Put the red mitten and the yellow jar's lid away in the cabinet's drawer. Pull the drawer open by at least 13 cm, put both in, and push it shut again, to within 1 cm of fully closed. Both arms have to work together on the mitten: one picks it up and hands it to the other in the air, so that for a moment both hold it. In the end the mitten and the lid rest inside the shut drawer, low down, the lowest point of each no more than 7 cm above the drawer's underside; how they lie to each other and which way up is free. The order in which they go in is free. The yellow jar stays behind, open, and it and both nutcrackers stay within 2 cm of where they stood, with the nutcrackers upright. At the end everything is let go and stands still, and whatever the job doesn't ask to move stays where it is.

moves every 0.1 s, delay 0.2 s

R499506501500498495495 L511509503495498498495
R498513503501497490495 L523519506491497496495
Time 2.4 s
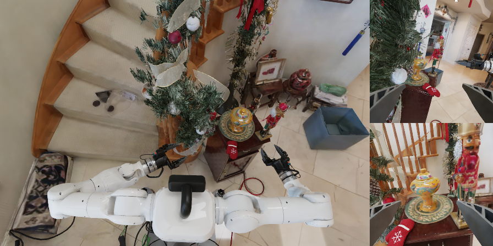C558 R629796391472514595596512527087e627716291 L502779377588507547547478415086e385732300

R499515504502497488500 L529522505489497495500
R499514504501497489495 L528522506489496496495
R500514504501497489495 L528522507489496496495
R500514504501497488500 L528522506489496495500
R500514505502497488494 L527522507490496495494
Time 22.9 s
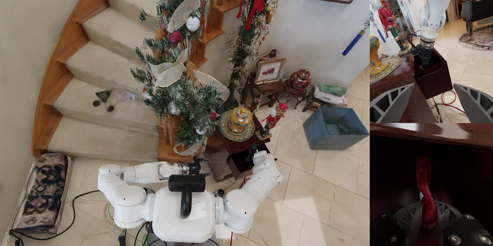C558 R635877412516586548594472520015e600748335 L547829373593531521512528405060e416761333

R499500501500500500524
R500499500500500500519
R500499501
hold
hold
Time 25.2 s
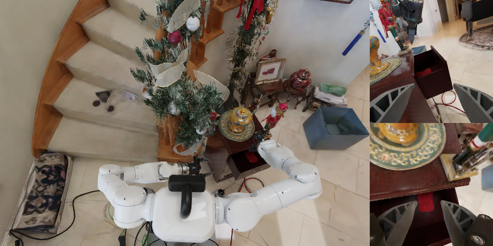C558 R625827409512586549596478515039e621710315 L547829373593531521512528405060e416761333

R481452524501504508500
R482451525501504508500
R483451526501504508500e492481509
R482456530501503507505e487479517
R483461532500502505505
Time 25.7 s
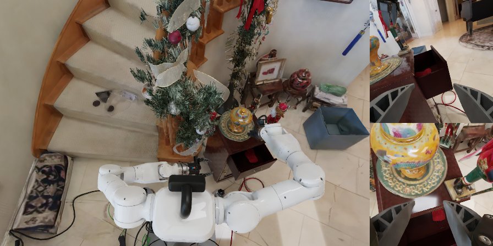C558 R616803420502587549600493507045e620703314 L547829373593531521512528405060e416761333

R484473532
R484481532
R486488527500500500500
R491491519
R493494515
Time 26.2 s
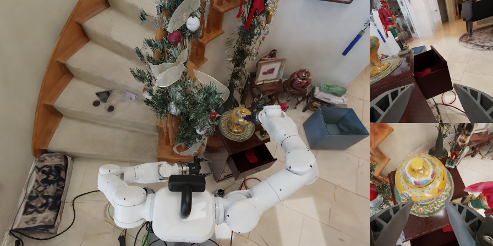C558 R608788436498587550600500504049e613696325 L547829373593531521512528405060e416761333

R493496514
R492495515
R494496512
R495498509e488496510
R496498508e489495509
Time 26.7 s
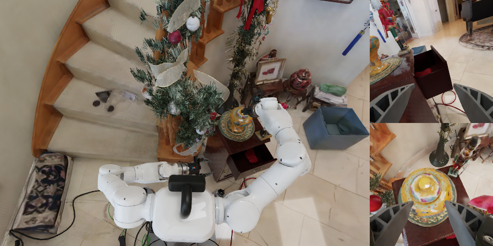C558 R604784444498586550600500504049e607695332 L547829373593531521512528405060e416761333

R499499506
R499499506
R498501505
R497500505
R497499504
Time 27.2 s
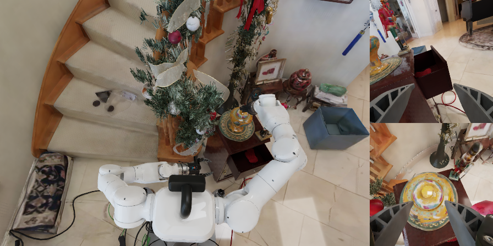C558 R603783448498586550600500504049e603694336 L547829373593531521512528405060e416761333

R498501502
hold
R499502499
hold
hold
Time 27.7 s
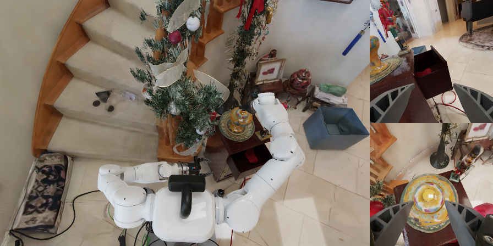C558 R602782449498586550600500504049e602695338 L547829373593531521512528405060e416761333

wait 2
R500513505
R499524512
R498526514500500500494
R498520516501500500494
R499516513501500500494
R499514511
R499505508501500500460
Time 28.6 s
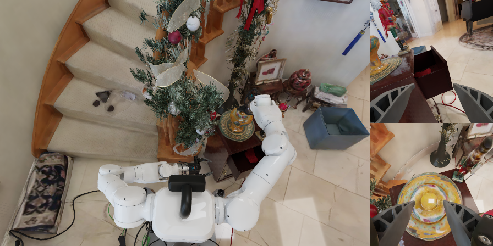C558 R601794454498587549600500504044e598701344 L547829373593531521512528405060e416761333

R499500504501500500460
R500497502501500501472
R500498502501500500473
R500498502501500500473
R500497502500500500474
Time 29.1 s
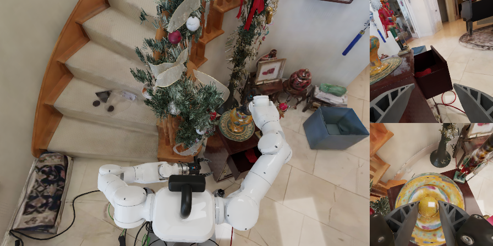C558 R601797455498587549600500504027e596704346 L547829373593531521512528405060e416761333

R500490500
R501483499
R503476495
R506475492
R505485494
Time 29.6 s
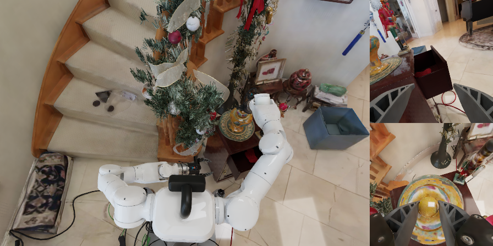C558 R601792456497587550600500504027e596702345 L547829373593531521512528405060e416761333

R503498496
R502503497
R502501499
R502500499
R502500499
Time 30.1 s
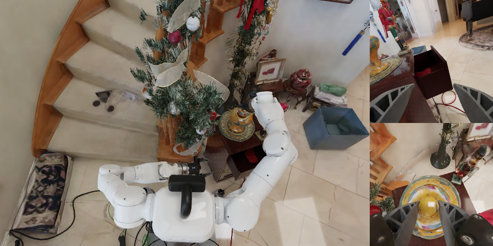C558 R602787454498587550600500504027e599698342 L547829373593531521512528405060e416761333

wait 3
R504501486
R508503471
R510505463
R504506476
R504505477
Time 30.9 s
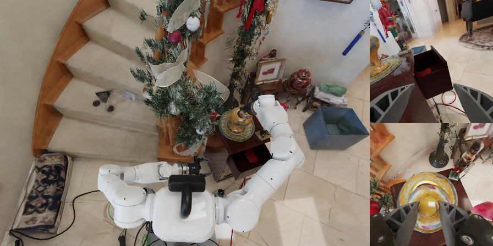C558 R604787447499587550600499504027e603696336 L547829373593531521512528405060e416761333

R506504471
R509507464
R507514465499501502490
R507518467498501502490e514502477
R506518471e511502482
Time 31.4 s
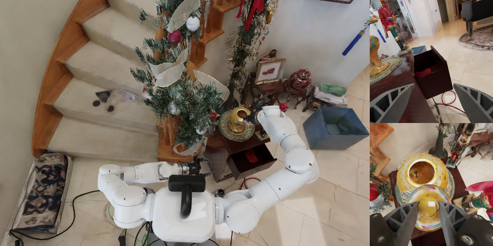C558 R608789432498587550600500504027e613694324 L547829373593531521512529405060e416761333

R505522475498501502490
R505528477497502503490
R506531478496503502490
R504531480496502502490
R504532480496502503490
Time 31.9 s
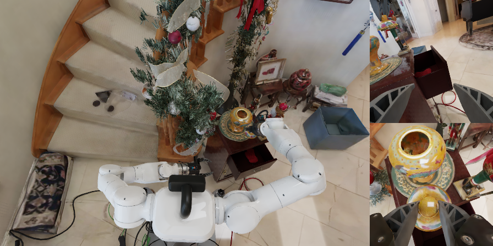C558 R611800419497589546600503501027e618697315 L547829373593531521512529405060e416761333

R504533480496502503490
R503520488498502502490
R503519489498502502490
R503526487497502502490e499504505
R504534480496502503490e498506507
